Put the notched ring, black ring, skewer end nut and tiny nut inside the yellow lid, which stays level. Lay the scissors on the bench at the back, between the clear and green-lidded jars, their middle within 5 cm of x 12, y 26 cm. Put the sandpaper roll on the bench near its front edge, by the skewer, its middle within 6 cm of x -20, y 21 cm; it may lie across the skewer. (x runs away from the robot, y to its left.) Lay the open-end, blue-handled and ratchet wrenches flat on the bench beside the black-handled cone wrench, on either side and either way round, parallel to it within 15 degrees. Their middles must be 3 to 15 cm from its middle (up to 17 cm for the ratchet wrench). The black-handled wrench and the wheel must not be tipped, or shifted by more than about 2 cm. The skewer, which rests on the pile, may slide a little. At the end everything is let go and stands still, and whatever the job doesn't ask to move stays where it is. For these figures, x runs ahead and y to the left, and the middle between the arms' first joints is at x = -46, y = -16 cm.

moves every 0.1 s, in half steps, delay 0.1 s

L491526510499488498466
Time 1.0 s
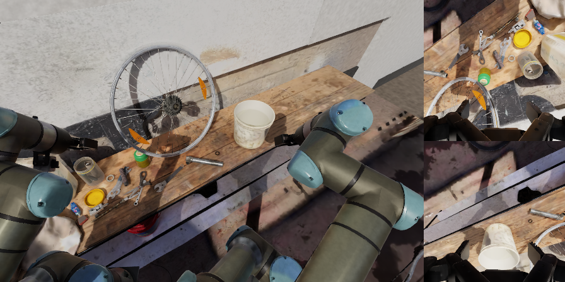C550 R572640366499588548400502494087 L394640358500588548400501499088

L482550520497478497466
L468590535493460494468
L462608544491454494485
L454626550490446491500
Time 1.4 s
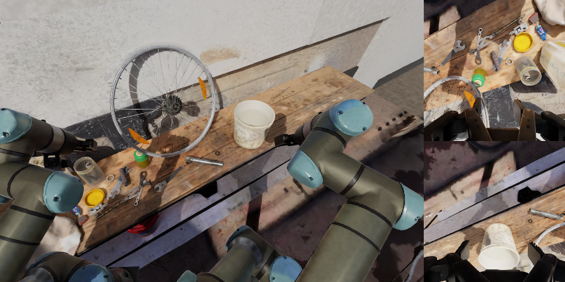C550 R572640366499588548400502494087 L389653363494589544402504478054

L454626550487444493500
L454630550487442493500
L454630550487442493500
L454630550490444491500
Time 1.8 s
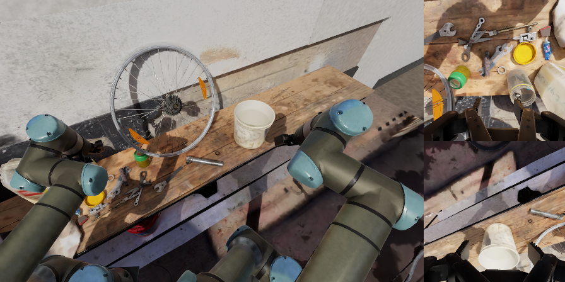C550 R572640366499588548400502494087 L382674371485592535414505449054

L454630550490444491500
L456630551490444491500
L455630548489442493500
L463632540489444493500
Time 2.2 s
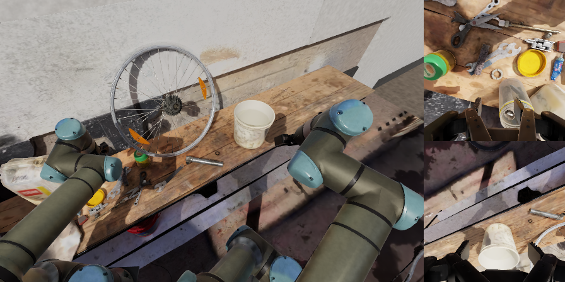C550 R572640366499588548400502494087 L373700381479596521441505419054

L472632530489444493500
L485620517492452492500
L494606509494458492500
L500580502495470495500
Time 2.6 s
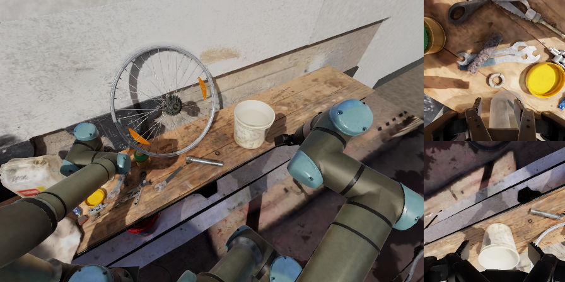C550 R572640366499588548400502494087 L370720385479597509466502406054

L500564498495476497500
L500532498498488500500
L500512500
hold
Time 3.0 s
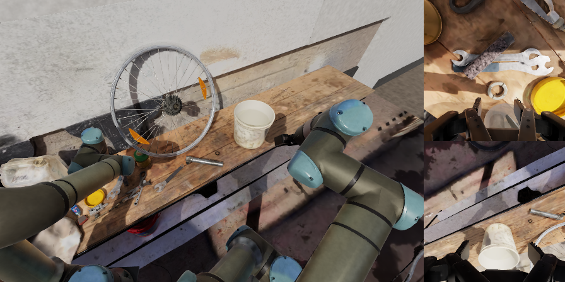C550 R572640366499588548400502494087 L370730385480598504479500402054

hold
hold
L500520500
L499540498
L499554498
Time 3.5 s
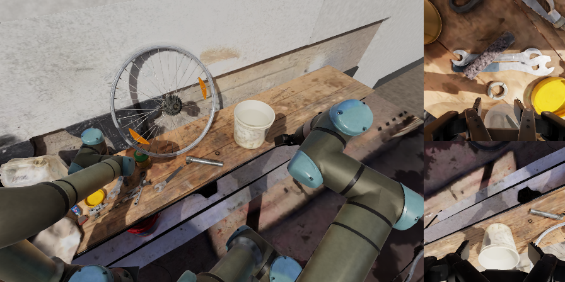C550 R572640366499588548400502494087 L370732385480598505479500402054

L499550498
L498540500
L499532498
L499516498
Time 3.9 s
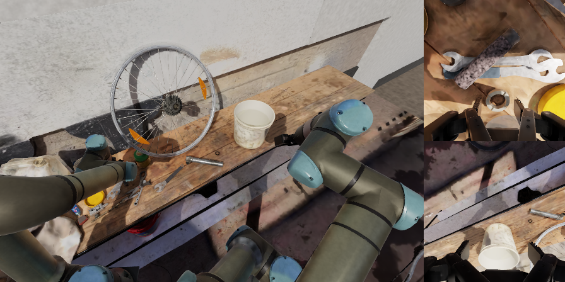C550 R572640366499588548400502494087 L370740385480598505479501402054

L499508498
hold
hold
L498502500498500500460
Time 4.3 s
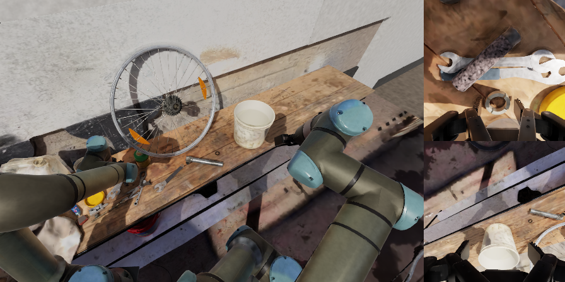C550 R572640366499588548400502494087 L370741384480598505479500402054

L498502500498500500460
L500500500500500500460
L502500500500500500461
L502490500500500500461
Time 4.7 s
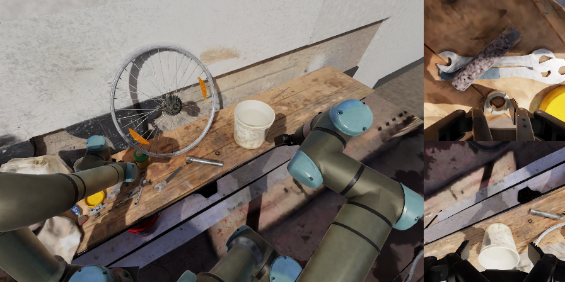C550 R572640366499588548400502494087 L369741384479598505479500402039

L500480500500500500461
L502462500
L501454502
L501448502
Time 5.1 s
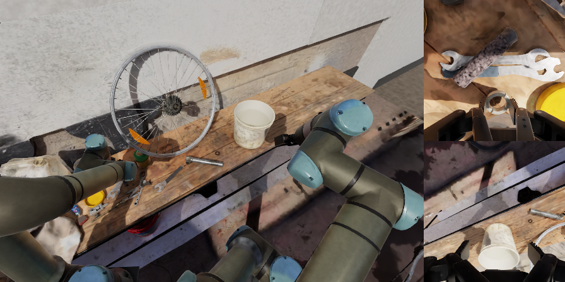C550 R572640366499588548400502494087 L369736384479598504479500402033

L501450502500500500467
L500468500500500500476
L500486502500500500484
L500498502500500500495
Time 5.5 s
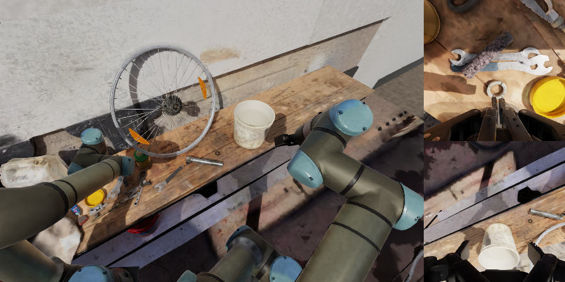C550 R572640366499588548400502494087 L369730384479598504479500402003

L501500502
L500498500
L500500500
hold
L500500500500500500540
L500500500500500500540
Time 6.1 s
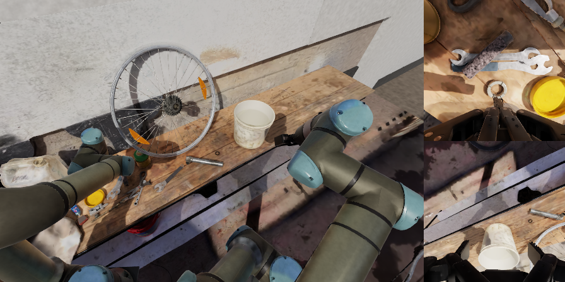C550 R572640366499588548400502494087 L369730384479598504479500402001

L500520498500500500540
L500542498500500500539
L500556498500500500526
L500552498500500500513
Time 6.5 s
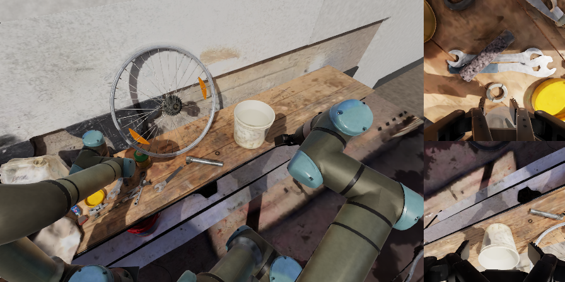C550 R572640366499588548400502494087 L369735384479598504479500402046

L500540498
L500530498
L502516500
L502506500
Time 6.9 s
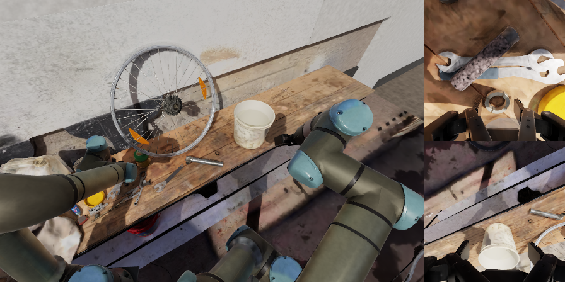C550 R572640366499588548400502494087 L369742384479598504479500402053

hold
hold
hold
L500500500500500500460
L500500500500500500460
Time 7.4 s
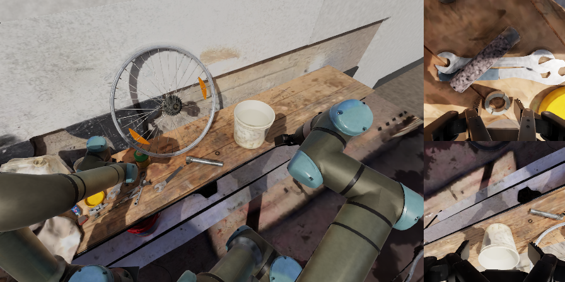C550 R572640366499588548400502494087 L369742384479598504479500402053

L500500500500500500460
L500500500500500500461
L500490500500500500461
L500480500500500500461
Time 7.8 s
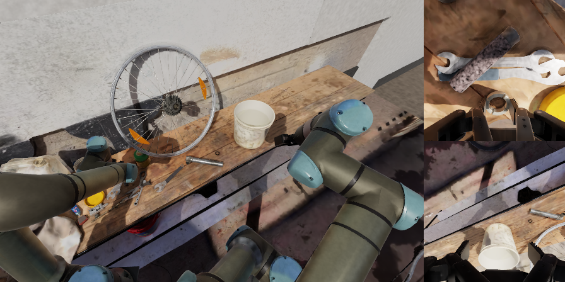C550 R572640366499588548400502494087 L369742384479598504479500402039

L500462502
L500454502
L500450502
L500452500
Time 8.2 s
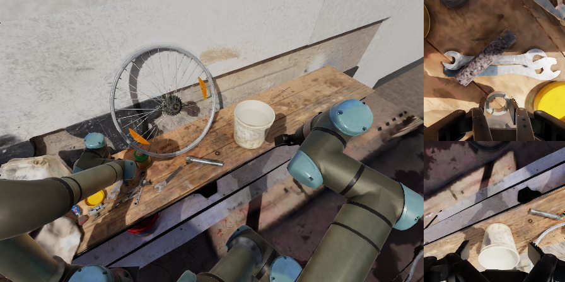C550 R572640366499588548400502494087 L369736384479598504479500402039

L500468502
L500484502
hold
hold
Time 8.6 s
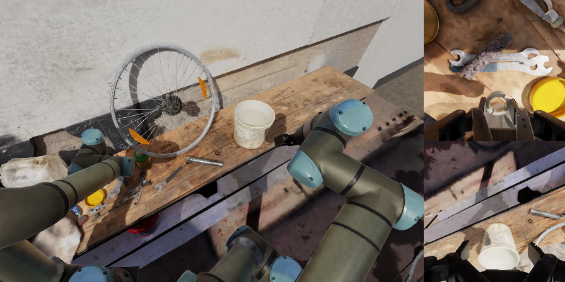C550 R572640366499588548400502494087 L369731384479598504479500402039

hold
L505492479500510500490
L509486455500520500490
L506478419500536498490
L499474405500544498490
L467480409500548498490
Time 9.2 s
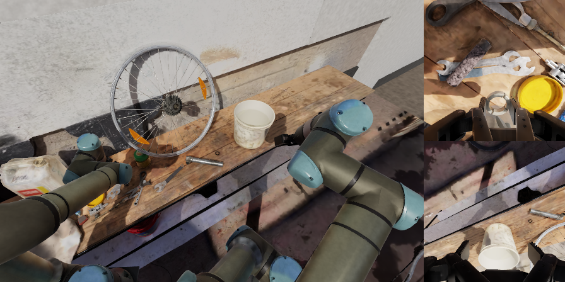C550 R572640366499588548400502494087 L370728375481598507465500406039

L440490427500544500490
L432518452500534500490
L445538465500524500490
L471554482500510500490
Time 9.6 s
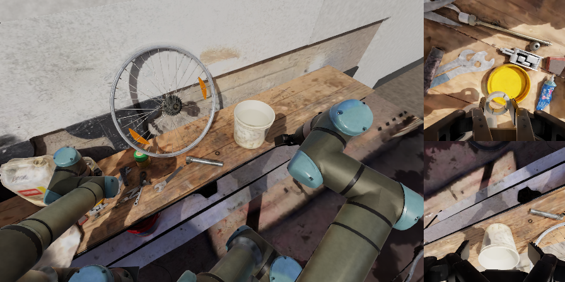C550 R572640366499588548400502494087 L360729362483598512441500419039

L484554490
L499542498
L499530498
L500514498
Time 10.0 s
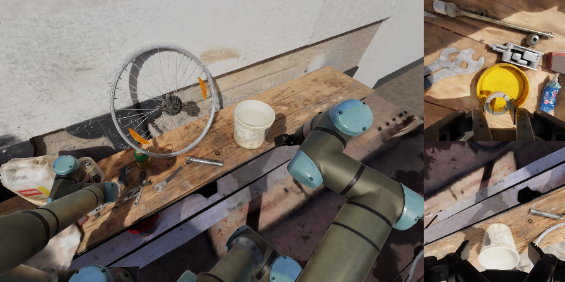C550 R572640366499588548400502494087 L358736361484598512440500420039

L500508498
hold
hold
L500502500500500500514
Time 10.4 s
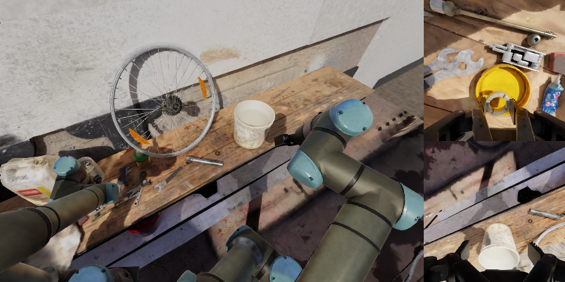C550 R572640366499588548400502494087 L358737361484598512440500420039

L500502500500502500507
L501474496500500500507
L503448495
L516432469485508486500
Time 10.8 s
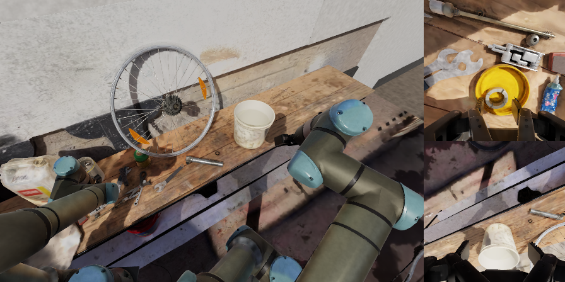C550 R572640366499588548400502494087 L358735360484598512440500420046

L528440445470516470500
L539464417457524456500
L543484412454526453500
L543506410452528453500
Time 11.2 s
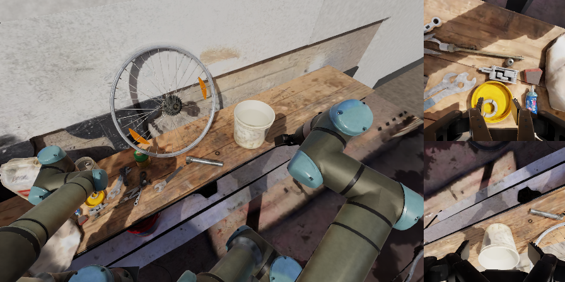C550 R572640366499588548400502494087 L364726348506599490430497429046

L540512415452526453500
L532520432462520462500
L525520449470516470500
L513514474485508484500
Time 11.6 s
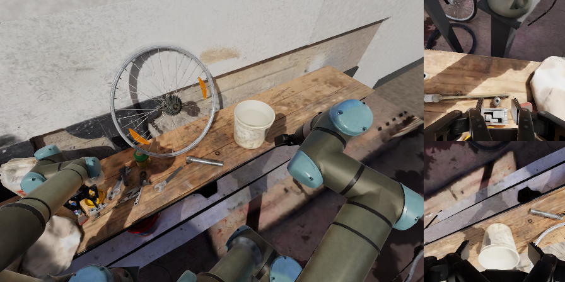C550 R572640366499588548400502494087 L370728336525590466421499439046

L505506489494504492500
hold
hold
hold
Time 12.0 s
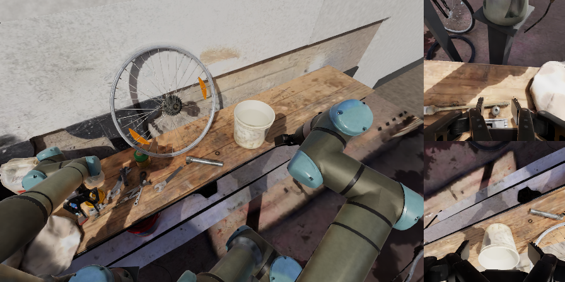C550 R572640366499588548400502494087 L371729333529587461419500442046

L502518500500500500481
L502538500500500500481
L500552500500500500482
L500548500
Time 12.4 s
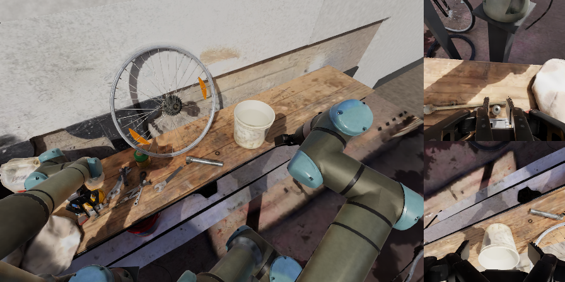C550 R572640366499588548400502494087 L371733333529587461419500441028

L500538500
L500528498
L500516498
L500506498
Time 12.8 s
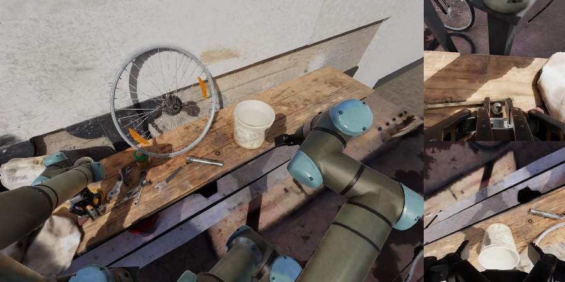C550 R572640366499588548400502494087 L371740334529588461419501441027

hold
hold
hold
L500500498498500500473
L500500498498500500473
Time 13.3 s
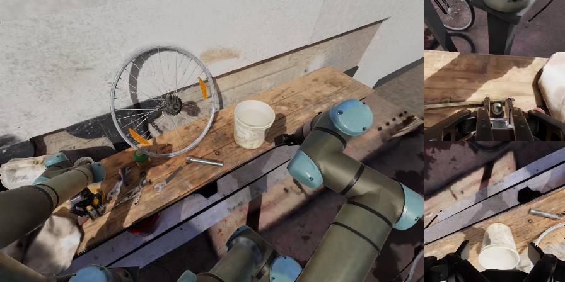C550 R572640366499588548400502494087 L371740333529587461419500441025

L500500500500500500475
L500500502500500500485
L499490504500500500485
L497480503500500500485
